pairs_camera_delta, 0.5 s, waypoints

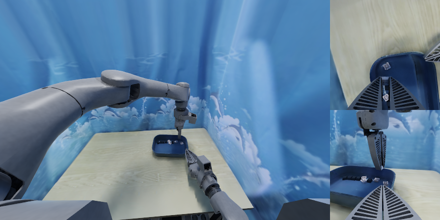R 141 264 610, -22 -25 94, 97 -13 19, 0. L 106 192 697, 4 83 55, -20 55 -81, 15. Base. Camera 602, -1 -86 -51

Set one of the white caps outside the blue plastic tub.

R: position x=+0 y=+0 z=+0 | L: position x=-182 y=+23 z=-53 rotation rx=-1.8 ry=-3.1 rz=-1.1 grip=-3 | base forward=+0 left=+0 turn_left=+0.0
